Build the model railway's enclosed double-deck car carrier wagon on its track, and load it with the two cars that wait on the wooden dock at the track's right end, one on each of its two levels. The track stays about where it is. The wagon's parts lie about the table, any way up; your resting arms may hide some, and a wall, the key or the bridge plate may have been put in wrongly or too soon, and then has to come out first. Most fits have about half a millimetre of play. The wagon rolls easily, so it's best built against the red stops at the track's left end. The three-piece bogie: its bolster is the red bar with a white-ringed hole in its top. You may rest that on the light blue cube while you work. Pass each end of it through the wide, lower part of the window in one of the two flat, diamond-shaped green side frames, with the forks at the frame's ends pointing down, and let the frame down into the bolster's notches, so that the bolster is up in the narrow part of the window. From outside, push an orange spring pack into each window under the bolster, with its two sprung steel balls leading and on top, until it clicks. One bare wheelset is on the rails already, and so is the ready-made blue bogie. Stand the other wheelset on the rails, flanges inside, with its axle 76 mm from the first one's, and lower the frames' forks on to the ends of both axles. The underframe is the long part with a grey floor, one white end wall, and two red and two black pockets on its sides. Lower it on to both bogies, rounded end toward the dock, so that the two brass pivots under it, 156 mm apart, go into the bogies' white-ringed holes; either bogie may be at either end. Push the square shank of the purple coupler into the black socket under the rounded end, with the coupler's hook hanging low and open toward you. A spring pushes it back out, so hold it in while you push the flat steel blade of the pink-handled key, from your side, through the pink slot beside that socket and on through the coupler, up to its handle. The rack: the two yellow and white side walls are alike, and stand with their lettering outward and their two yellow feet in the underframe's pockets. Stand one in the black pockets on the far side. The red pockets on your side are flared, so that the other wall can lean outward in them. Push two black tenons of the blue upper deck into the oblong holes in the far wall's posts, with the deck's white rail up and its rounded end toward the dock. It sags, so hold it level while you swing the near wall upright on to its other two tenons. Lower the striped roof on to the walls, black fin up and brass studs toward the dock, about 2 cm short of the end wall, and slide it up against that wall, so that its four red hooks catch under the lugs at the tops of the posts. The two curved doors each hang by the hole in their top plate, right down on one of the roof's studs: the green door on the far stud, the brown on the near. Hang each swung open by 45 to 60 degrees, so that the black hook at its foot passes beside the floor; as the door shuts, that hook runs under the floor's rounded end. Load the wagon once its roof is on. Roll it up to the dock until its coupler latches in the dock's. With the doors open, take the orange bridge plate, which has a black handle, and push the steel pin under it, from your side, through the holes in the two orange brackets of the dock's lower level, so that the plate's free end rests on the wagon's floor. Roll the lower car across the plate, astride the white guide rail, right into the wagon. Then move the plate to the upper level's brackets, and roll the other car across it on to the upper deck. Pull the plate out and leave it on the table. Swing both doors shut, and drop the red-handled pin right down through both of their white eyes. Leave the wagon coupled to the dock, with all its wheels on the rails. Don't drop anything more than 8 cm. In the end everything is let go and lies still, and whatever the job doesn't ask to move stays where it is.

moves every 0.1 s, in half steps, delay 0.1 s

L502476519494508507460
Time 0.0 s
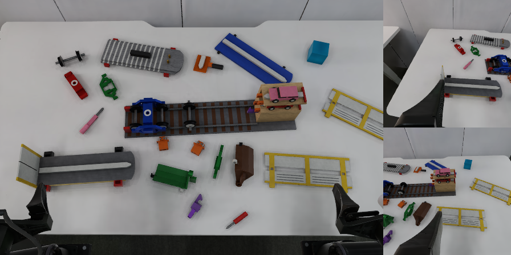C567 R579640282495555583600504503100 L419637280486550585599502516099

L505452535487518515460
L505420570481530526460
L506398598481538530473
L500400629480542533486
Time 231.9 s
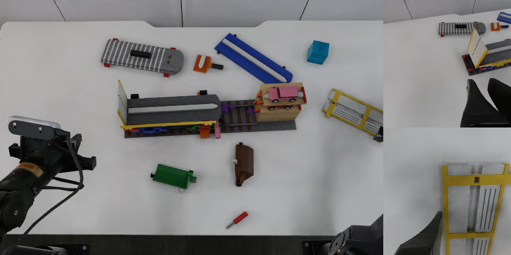C567 R638706339501600504447504415099 L436655313515565575598499481022

R504516505
R504516505
R505512507
R505506507
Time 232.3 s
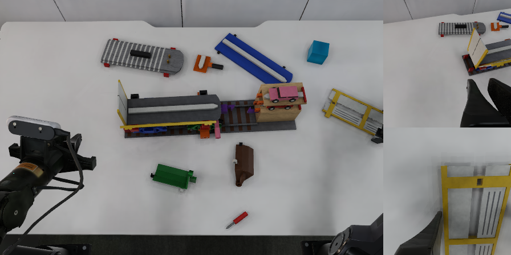C567 R638709339501600504447504415099 L436655313515565575598499481022

R504502505
R505500507
R505498507
R504498505
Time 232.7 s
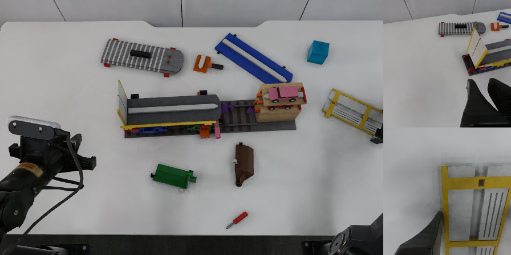C567 R638710340501600504447504415099 L436655313515565575598499481022

hold
R501498502500500500460
R501498502500500500460
R501500502500500500460
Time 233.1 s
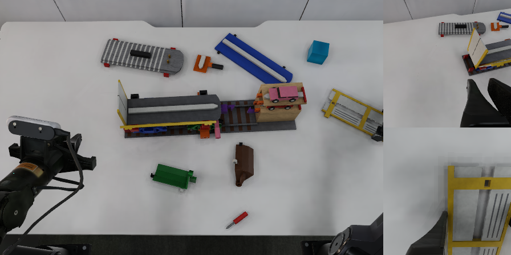C567 R638710340501600505447505415085 L436655313515565575598499481022

R501500502500500500460
R501498502500500500460
hold
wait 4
R498486501500498500490
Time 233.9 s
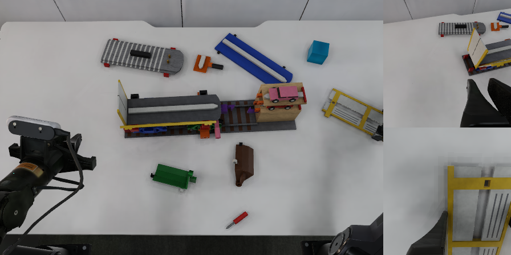C567 R638710340501600505447505415084 L436655313515565575598499481022

R497470499501496502490
R487446499502482505490
R476422500504470509490
R451400502509452516490
R430392505513438519490
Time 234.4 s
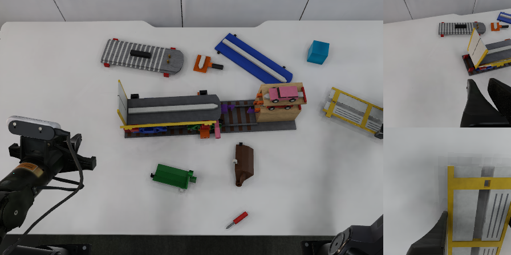C567 R636703340497600506456504410084 L436655313515565575598499481022

R399390503520428522490
R375394499526424524490
R348406493532424523490 L524494509492504492516
R336414489535426524490 L550488519486508484516
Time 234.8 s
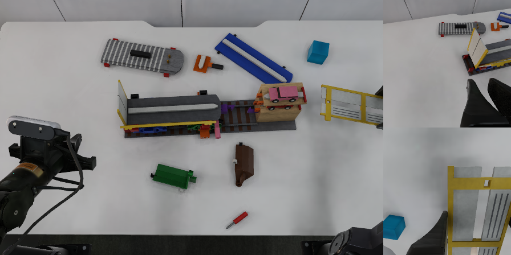C567 R623686341483597515489513401084 L436654313515565575598499481025

R325426481538430522490 L588488527473514475508
R323434475539434524490 L613496529464516468500
R319448466541440523490 L640506525455516467500
R321458461541444523490 L655512523451516467500
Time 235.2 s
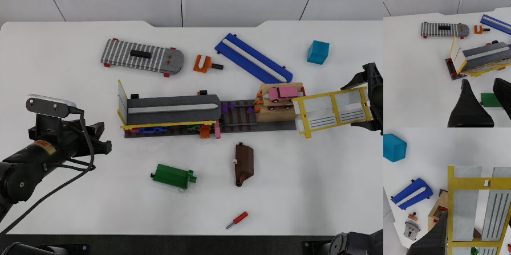C567 R595674338462590524523534409084 L450650319530570565595484474037

R324476453541448523490 L662522511448516471500
R329488449539450524490 L665530502447516473500
R333508445534454529490 L665532486448516477500
R336520441531458530490 L662536476447516480500
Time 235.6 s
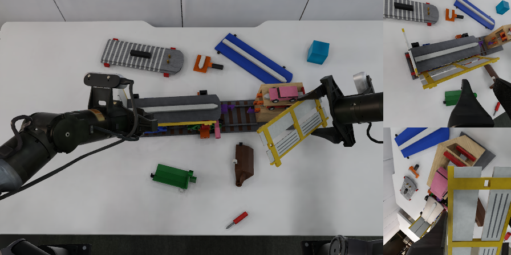C567 R567671330442577527541556428084 L477653323546578542588462473037

R349538444524462529490 L658542461449516483500
R360550450518466527490 L655544451450516485500
R388556464511474524490 L637544448456516489500
R411558472506480519490 L620544449461514491500
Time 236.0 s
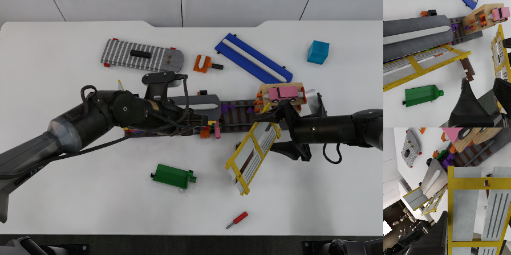C567 R542678321425563521544570444084 L503659319557581517582447478037

R446536482503488512490 L588538457469510494500
R473516488502494505490 L566532462477508497500
R490502491 L539524474484504498500
R493500490 L522520481491504500500
